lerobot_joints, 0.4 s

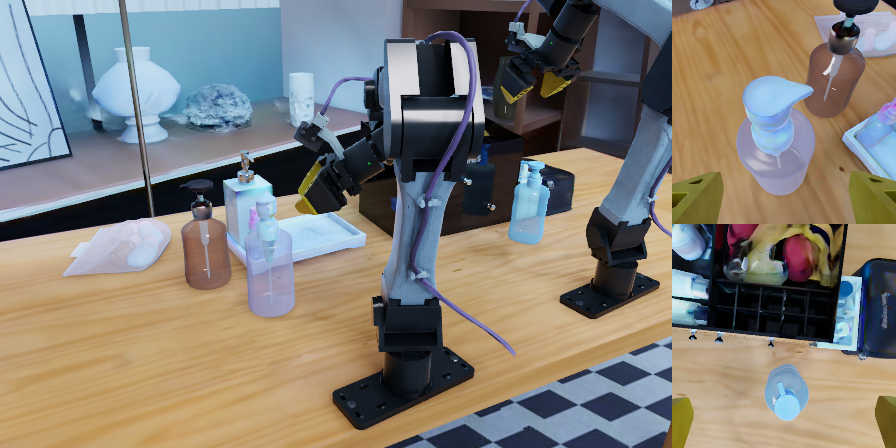R joints -13 77 98 -82 -6 -12, 277 -279 304, 49 -2 -87, 0 -100 2, 93. L joints -30 76 60 -71 -57 -85, 257 243 196, 44 71 -55, 85 -53 -1, 62. Camera -445 618 503, 78 -48 -41, -53 -85 0
{"right_j1.pos": -13.3, "right_j2.pos": 76.7, "right_j3.pos": 97.9, "right_j4.pos": -82.3, "right_j5.pos": -5.6, "right_j6.pos": -12.2, "right_grip.pos": 100, "left_j1.pos": -29.6, "left_j2.pos": 76.1, "left_j3.pos": 60.3, "left_j4.pos": -71.2, "left_j5.pos": -56.9, "left_j6.pos": -85.3, "left_grip.pos": 67}

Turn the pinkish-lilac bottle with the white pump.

{"right_j1.pos": -13.3, "right_j2.pos": 76.7, "right_j3.pos": 97.9, "right_j4.pos": -82.3, "right_j5.pos": -5.6, "right_j6.pos": -12.2, "right_grip.pos": 100, "left_j1.pos": -28.9, "left_j2.pos": 73.5, "left_j3.pos": 59.1, "left_j4.pos": -71.9, "left_j5.pos": -55.1, "left_j6.pos": -84.6, "left_grip.pos": 67}
